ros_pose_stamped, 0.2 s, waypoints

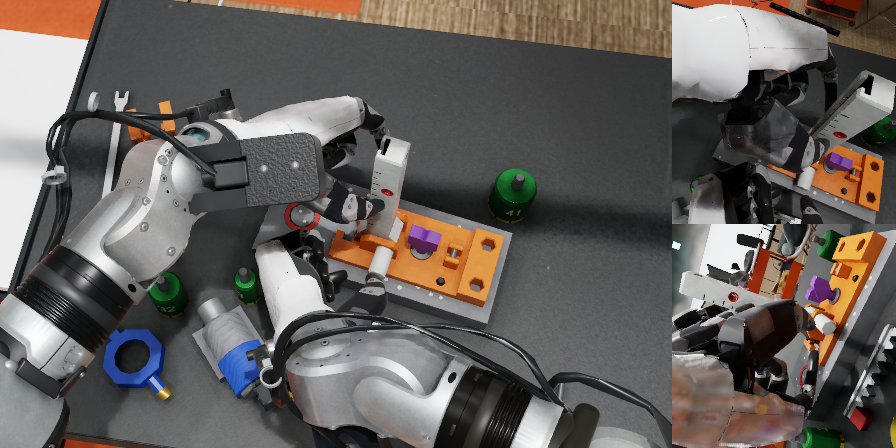R 349 -14 70, 64 -49 -59, 16 84 -52, 26, tips 11 84 183, 0 125 182, -11 82 116, -28 85 117, -46 87 119. L 408 -28 132, -12 -69 -71, -99 16 2, 21, tips 6 -83 183, -4 -123 179, -16 -84 118, -33 -83 117, -51 -87 118. Camera 93 -33 765, 40 6 -91, 14 -99 0
right_pose: {position: {x: 0.3493, y: -0.0143, z: 0.0698}, orientation: {x: -0.025, y: 0.891, z: -0.283, w: 0.354}}
right_gripper: {position: 0.0263}
right_thumb: {thumb_x: 0.0106, thumb_y: 0.0840, thumb_z: 0.1826}
right_index: {index_x: -0.0003, index_y: 0.1252, index_z: 0.1823}
right_middle: {middle_x: -0.0107, middle_y: 0.0822, middle_z: 0.1162}
right_ring: {ring_x: -0.0280, ring_y: 0.0846, ring_z: 0.1169}
right_little: {little_x: -0.0460, little_y: 0.0869, little_z: 0.1188}
left_pose: {position: {x: 0.4079, y: -0.0281, z: 0.1325}, orientation: {x: 0.602, y: -0.704, z: 0.239, w: 0.293}}
left_gripper: {position: 0.0213}
left_thumb: {thumb_x: 0.0060, thumb_y: -0.0832, thumb_z: 0.1830}
left_index: {index_x: -0.0041, index_y: -0.1228, index_z: 0.1794}
left_middle: {middle_x: -0.0156, middle_y: -0.0836, middle_z: 0.1180}
left_ring: {ring_x: -0.0330, ring_y: -0.0831, ring_z: 0.1166}
left_little: {little_x: -0.0508, little_y: -0.0867, little_z: 0.1177}

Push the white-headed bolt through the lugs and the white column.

right_pose: {position: {x: 0.3494, y: -0.0145, z: 0.0696}, orientation: {x: -0.025, y: 0.891, z: -0.283, w: 0.354}}
right_gripper: {position: 0.0349}
right_thumb: {thumb_x: 0.0106, thumb_y: 0.0846, thumb_z: 0.1824}
right_index: {index_x: -0.0003, index_y: 0.1245, index_z: 0.1821}
left_pose: {position: {x: 0.4079, y: -0.0278, z: 0.1325}, orientation: {x: 0.602, y: -0.703, z: 0.239, w: 0.293}}
left_gripper: {position: 0.0263}
left_index: {index_x: -0.0041, index_y: -0.1220, index_z: 0.1791}
left_middle: {middle_x: -0.0156, middle_y: -0.0836, middle_z: 0.1179}
